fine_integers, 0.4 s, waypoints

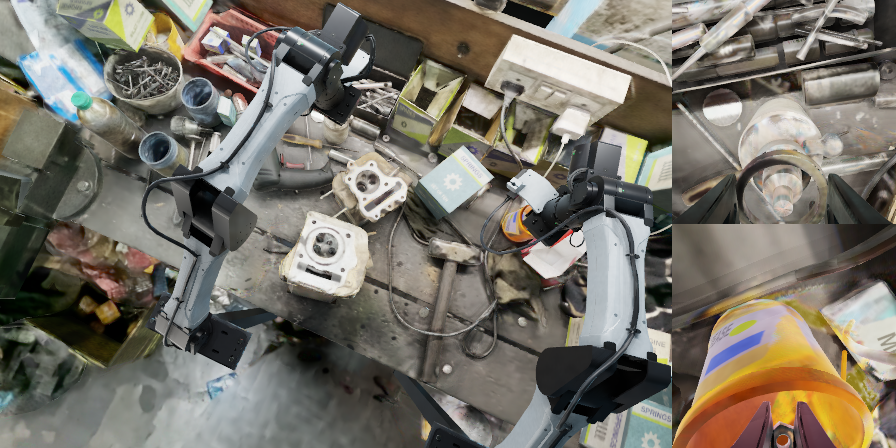R 488 -230 70, 9 -4 -100, 92 -39 9, 13. L 517 231 135, 26 -4 -97, -15 -99 0, 42. Camera 184 74 844, 17 8 -98, 42 -91 0
48808,-22965,6954,25523,16900,789,1274,51676,23112,13504,30856,-2343,4057,4163

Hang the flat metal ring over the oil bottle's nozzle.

48808,-22965,6354,25521,16942,801,72,51720,23076,13485,30866,-2302,4050,2962
